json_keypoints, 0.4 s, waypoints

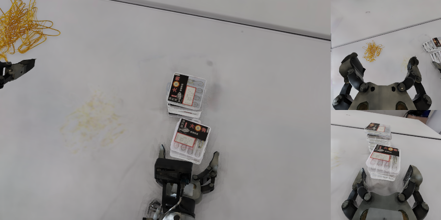R 377 -28 27, 98 0 -21, 3 -99 12, 111. L 463 335 224, 79 -23 -56, -29 -96 -1, 120. Camera 191 -9 1031, 25 5 -97, 18 -98 0
{"right": {"points": [259.3, -28.5, 52.2, 374.8, 36.7, 19.3, 378.4, -93.3, 34.8]}, "left": {"points": [368.1, 363.3, 291.2, 443.0, 268.2, 223.0, 483.7, 402.3, 224.8]}}

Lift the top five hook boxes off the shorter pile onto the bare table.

{"right": {"points": [258.9, -31.2, 50.9, 374.5, 33.0, 17.1, 377.8, -95.8, 33.3]}}
